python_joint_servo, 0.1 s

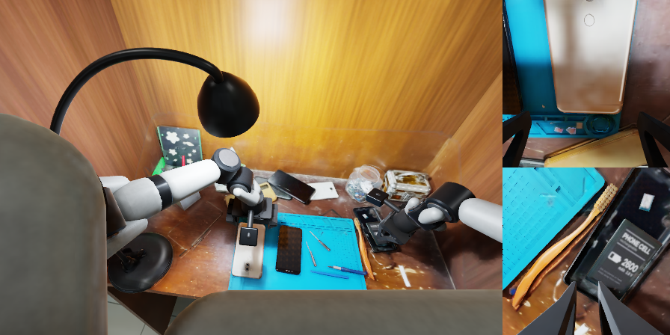R joints -7 66 -29 -108 27 48 -24, 420 -319 64, 18 16 -97, 63 -77 -1, 18. L joints -33 25 -55 -82 -71 -50 -62, 444 54 77, 1 0 -100, 11 99 0, 89. Torso joints 707. Base. Camera 64 60 705, 70 0 -72, 0 -100 0
right.servo_j([-0.128, 1.154, -0.513, -1.881, 0.474, 0.831, -0.416])
right.gripper.move(0.018)
left.servo_j([-0.584, 0.444, -0.962, -1.431, -1.235, -0.869, -1.078])
left.gripper.move(0.089)
torso.move(0.707)
base.move(0.000, 0.000, 0.000)

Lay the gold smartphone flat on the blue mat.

right.gripper.move(0.019)
left.servo_j([-0.604, 0.468, -0.970, -1.467, -1.188, -0.863, -1.109])
left.gripper.move(0.090)
